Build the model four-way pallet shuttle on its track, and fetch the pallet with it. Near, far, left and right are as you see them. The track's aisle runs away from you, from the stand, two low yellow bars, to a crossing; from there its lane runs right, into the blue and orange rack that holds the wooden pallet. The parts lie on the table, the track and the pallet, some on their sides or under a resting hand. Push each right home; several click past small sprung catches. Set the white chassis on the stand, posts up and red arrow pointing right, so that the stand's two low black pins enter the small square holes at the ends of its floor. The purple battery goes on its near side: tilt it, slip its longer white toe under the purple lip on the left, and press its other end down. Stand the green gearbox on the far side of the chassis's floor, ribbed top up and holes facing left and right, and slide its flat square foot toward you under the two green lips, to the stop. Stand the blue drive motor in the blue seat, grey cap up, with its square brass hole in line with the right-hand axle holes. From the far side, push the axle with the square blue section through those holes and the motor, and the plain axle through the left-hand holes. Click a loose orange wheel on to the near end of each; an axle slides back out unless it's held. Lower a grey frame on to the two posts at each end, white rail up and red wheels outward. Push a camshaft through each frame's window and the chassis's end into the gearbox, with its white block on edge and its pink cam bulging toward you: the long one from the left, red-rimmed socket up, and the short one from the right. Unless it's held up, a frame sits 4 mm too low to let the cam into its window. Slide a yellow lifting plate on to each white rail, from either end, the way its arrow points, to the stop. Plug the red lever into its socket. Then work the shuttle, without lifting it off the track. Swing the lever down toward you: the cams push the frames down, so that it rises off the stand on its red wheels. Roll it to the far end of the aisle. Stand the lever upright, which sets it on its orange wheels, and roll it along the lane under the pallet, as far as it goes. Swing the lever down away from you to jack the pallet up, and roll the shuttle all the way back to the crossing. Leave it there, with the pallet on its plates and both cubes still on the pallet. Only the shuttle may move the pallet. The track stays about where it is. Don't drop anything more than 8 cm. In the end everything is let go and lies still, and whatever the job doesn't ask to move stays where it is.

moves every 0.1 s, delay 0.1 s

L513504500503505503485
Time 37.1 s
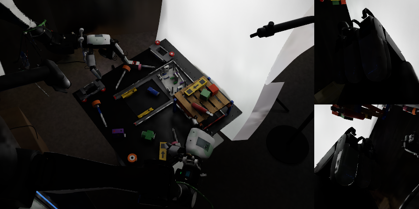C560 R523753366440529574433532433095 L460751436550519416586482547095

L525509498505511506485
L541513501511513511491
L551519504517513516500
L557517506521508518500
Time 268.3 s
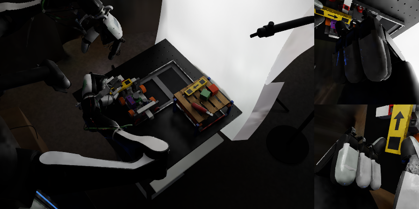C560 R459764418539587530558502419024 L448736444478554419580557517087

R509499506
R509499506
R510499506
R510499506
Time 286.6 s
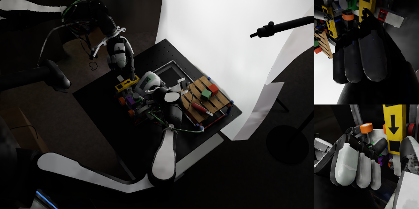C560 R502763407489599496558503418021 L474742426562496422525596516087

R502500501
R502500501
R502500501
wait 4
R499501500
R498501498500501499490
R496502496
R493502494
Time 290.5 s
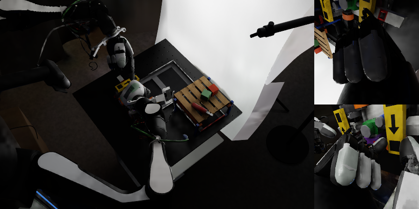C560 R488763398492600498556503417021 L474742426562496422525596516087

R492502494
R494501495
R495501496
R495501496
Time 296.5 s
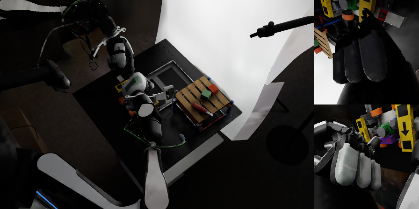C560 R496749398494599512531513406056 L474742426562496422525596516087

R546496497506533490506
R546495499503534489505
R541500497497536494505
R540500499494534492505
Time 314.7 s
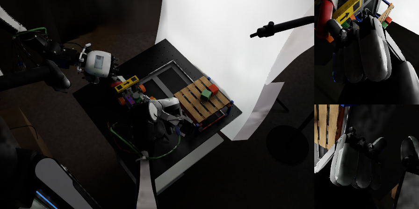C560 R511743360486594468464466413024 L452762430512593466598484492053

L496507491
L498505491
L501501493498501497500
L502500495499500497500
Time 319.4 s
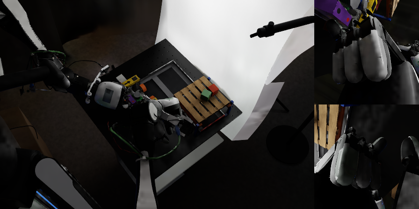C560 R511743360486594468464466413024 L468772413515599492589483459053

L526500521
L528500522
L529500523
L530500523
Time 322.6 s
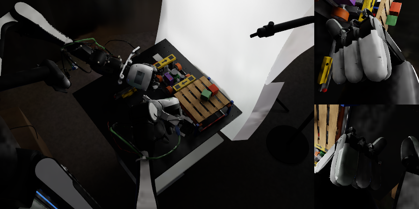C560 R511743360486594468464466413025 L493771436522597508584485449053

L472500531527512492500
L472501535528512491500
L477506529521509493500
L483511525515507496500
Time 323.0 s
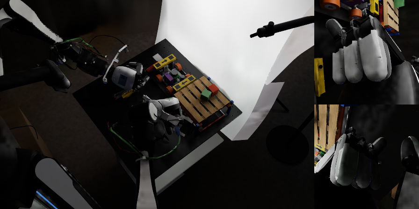C560 R511743360486594468464466413025 L483771447537585537573497432053

L490515519507504498500
L496517514
L499512506
L500505500
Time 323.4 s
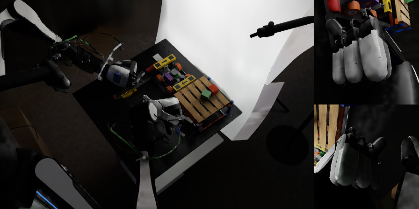C560 R511743360486594468464466413025 L481776454540582542571501430053

hold
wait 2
L505500501
L510500504
L512499504
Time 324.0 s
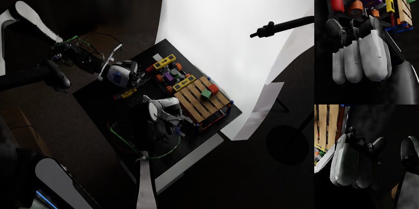C560 R511743360486594468464466413025 L482776453540582540571500429053

L511499507
L507490504
L505480501
L506471503
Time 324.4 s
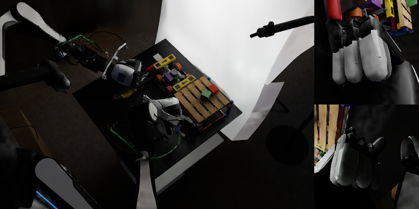C560 R511743360486594468464466413025 L485774455539583540571501430053

L507467506
L509468513
L512470518503498499500
L516475519503499499500
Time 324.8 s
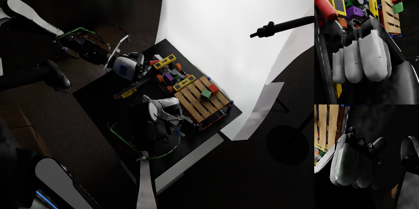C560 R511743360486594468464466413025 L489763456540583539571499429053

L519479517
L516486514
L511492510
L508497505
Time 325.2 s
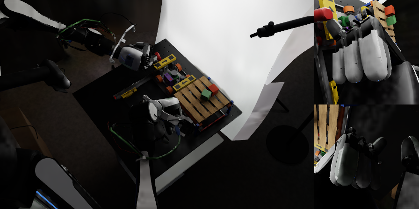C560 R511743360486594468464466413025 L495757461540582541571500429053

L507498505
L506497506
L506497506
L505497505
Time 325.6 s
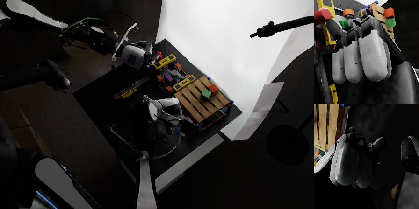C560 R511743360486594468464466413025 L497756462540582540571500429053

L503498504
L501499503
L500499502
L500499502
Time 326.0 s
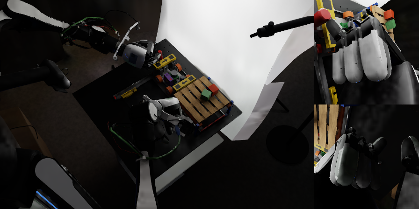C560 R511743360486594468464466413025 L498756463540582541571500429053

L500499502
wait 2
L489500503498499500500
L477501505497498500500
L478503509490491500460
L485504511483484501460
L496503507478481500461
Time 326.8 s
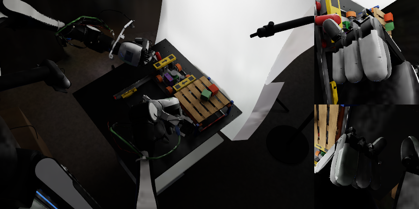C560 R511743360486594468464466413025 L492756467536586536579492439024

L503503502476480499478
L506504500475480499493
L506505499474480499500
L504505503475479499500
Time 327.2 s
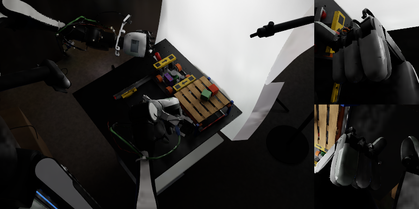C560 R511743360486594468464466413025 L493757470530594515592475469000

L504505505475479499500
L504505504474479499500
L505505502474480499500
L505505503474479499500
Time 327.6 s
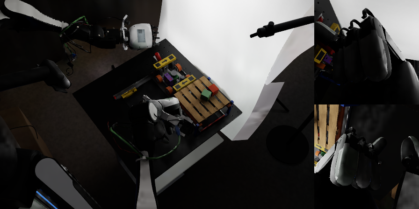C560 R511743360486594468464466413025 L494759472531595491595470507000

L505505502474479499500
L506505500473479498500
L507504500473480498500
L507504501473479498500
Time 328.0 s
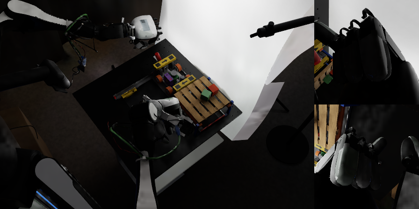C560 R511743360486594468464466413025 L495760475537588471588478542000

L507503503473478497500
L507505501474479497500
L507507501476480498500
L507518497484487499500
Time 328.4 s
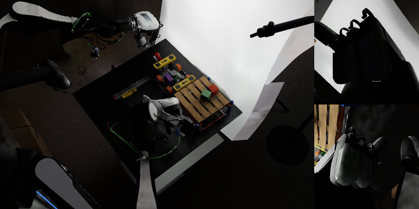C560 R511743360486594468464466413025 L496762476548575455572495569000

L507527494492493499500
L504532492
L504530491
L503518493
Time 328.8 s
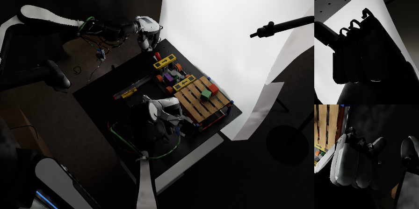C560 R511743360486594468464466413025 L499771475553570453566500575000

L501509496
L501503498
hold
hold
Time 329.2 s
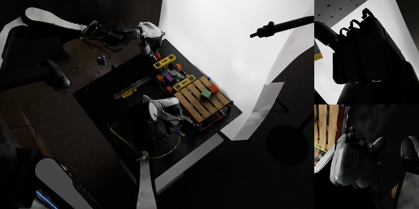C560 R511743360486594468464466413025 L500774473552571452568500573000

hold
hold
L502500494499501500500
L505499489
L508499486
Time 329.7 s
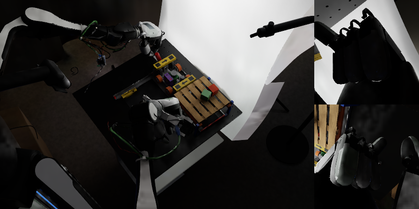C560 R511743360486594468464466413025 L499774473552571453568500574000

L511499484
L516500477
L520500472
L524500464
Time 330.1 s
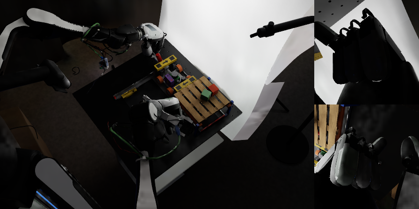C560 R511743360486594468464466413025 L503773469552573455566499575000

L527501459498502499500
L527501460
L526501463
L525502463
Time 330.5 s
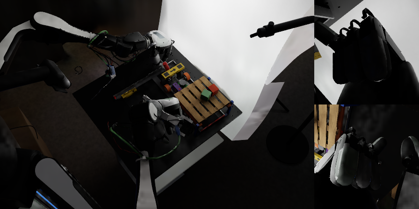C560 R511743360486594468464466413025 L512773457552572454567499574000

L524501464
L516501474
L515501477
L514501480
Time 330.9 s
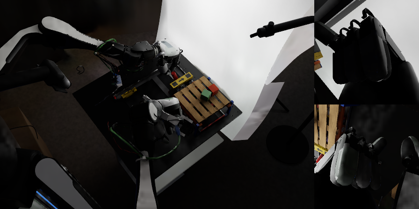C560 R511743360486594468464466413025 L518773447552571452568500573000

L514500480
L510500483
L509500485
L508500487
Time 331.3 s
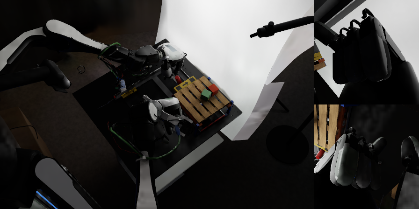C560 R511743360486594468464466413025 L522773443552572453567499574000

L508500487
L507501489
L506501489
L506500489
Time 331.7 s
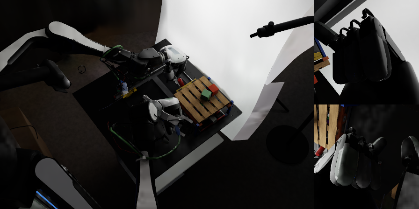C560 R511743360486594468464466413025 L524773440552572453567499574000

L505500490
L505500491
L505500492
L504500493
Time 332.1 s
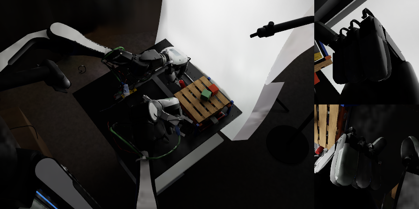C560 R511743360486594468464466413025 L525773438552572453567500574000

L502500494
L501500495
L501500496
L501500498
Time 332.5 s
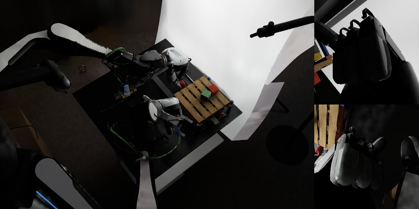C560 R511743360486594468464466413025 L525773438552572453567500574000

L501500498
L501500497
L501500497
hold
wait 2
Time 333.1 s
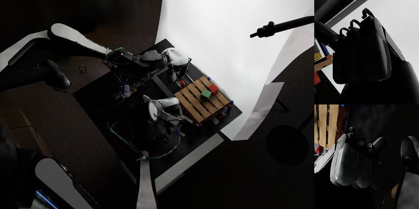C560 R511743360486594468464466413025 L525773437552571453567500574000

hold
L494492500500500500540
L488484500500500500540
L479480494502508496540
L471481490505514493540
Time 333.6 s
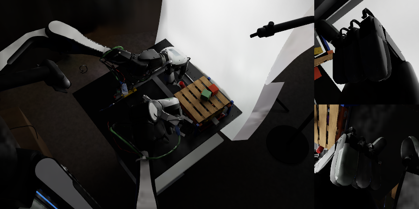C560 R511743360486594468464466413025 L523768434552569450570498571028

L462486484509522491540
L457489482510526489540
L459491484510525490532
L463493486510522492522
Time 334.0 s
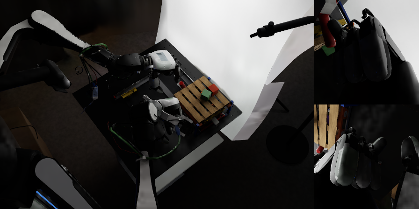C560 R511743360486594468464466413025 L510763423544566440588481543067

L477496497508511496514
L489499506505503499509
L497499506501499500506
L499500505501499500505
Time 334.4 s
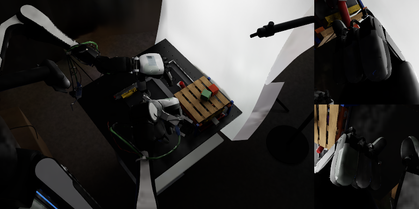C560 R511743360486594468464466413025 L505762421540568439591475532076

L499500504
L499500504
L500500502
L500499502
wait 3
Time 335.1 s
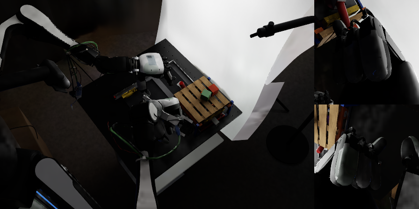C560 R511743360486594468464466413025 L505762422540568439591475533077

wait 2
L507499495500499499500
L514498491
L516498490
L515499488
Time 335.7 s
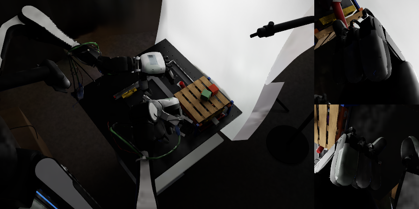C560 R511743360486594468464466413025 L508762421542569441590474534077

L519496499
L525492510
L528493516
L527497518
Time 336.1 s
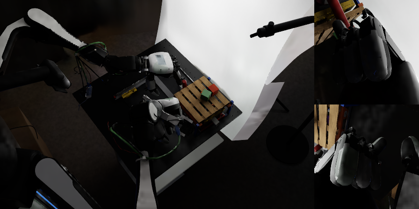C560 R511743360486594468464466413025 L516760423541568440591475534077

L525505517
L523511516501500501500
L519515513
L516516509
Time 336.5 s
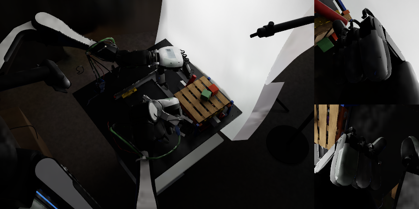C560 R511743360486594468464466413025 L524762430542568440590475535077

L510512505
L508512502
L507513502
L506513501
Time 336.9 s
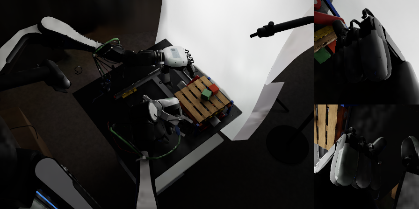C560 R511743360486594468464466413025 L528766433543568440590474535077

L504509498
L503508498
L503509498
L503510498
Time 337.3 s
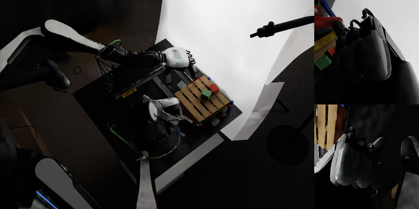C560 R511743360486594468464466413025 L529769434543568441590474535077

L503510497
L503509497
L502507496
L501504496
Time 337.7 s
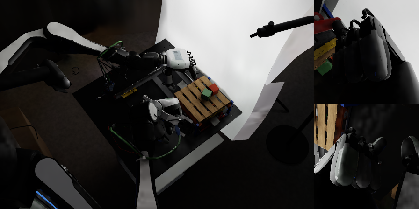C560 R511743360486594468464466413025 L530771435543569441590474535077

L501502496
L501502496
L500502495
L500502495
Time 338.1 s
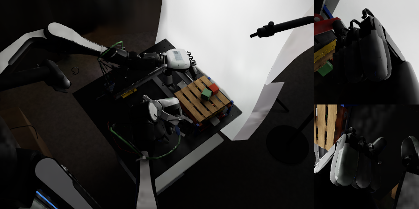C560 R511743360486594468464466413025 L530772435542569441590474535077

L500501497
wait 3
L496494502
L492488505
L492486507499496501473
L494485509500491502473
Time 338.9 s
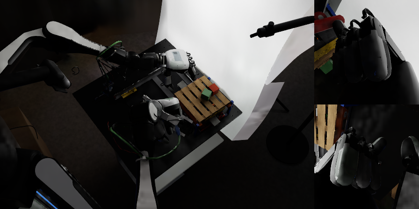C560 R511743360486594468464466413025 L528770434540571442591476534074

L498488504498485505481
L501490498497482507493
L502497494496483507500
L502505491496486506500
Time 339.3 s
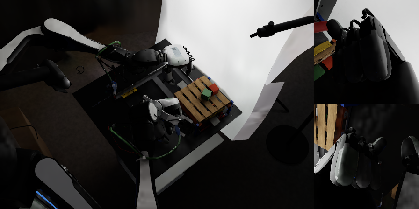C560 R511743360486594468464466413025 L527767437545575452583483552055

L501506494498492504500
L501505497499497502500
L501505501
L500506506
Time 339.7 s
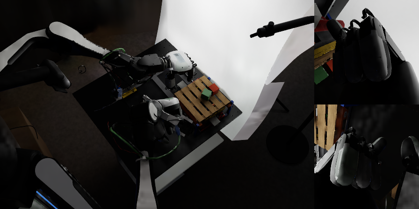C560 R511743360486594468464466413025 L528770431544576452582488556055

L499507505
L499507504
L500505502
L500502503
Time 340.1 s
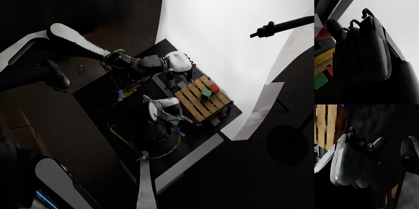C560 R511743360486594468464466413025 L528773432544576452581489557055

L500499504
L499498506
L499498506
L499499506
L499499504
L500499502
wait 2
L500500501500500500460
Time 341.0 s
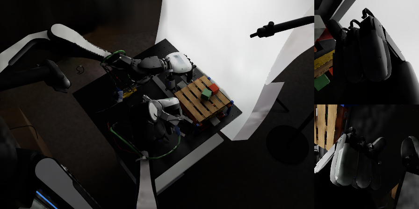C560 R511743360486594468464466413025 L528773432544576452581488557055

L500500501500500500460
L499500501500500500472
L499500500500500500490
L500500500500500500490
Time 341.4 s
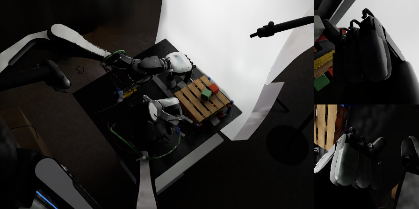C560 R511743360486594468464466413025 L528773432544576453581488557027

L500500501500500500490
hold
L498499501
L496499503
L494499508
L493499510
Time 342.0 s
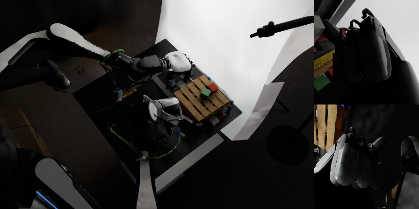C560 R511743360486594468464466413025 L526773434544576453581489557027

L491499514
L488499518
L485499523
L483499525
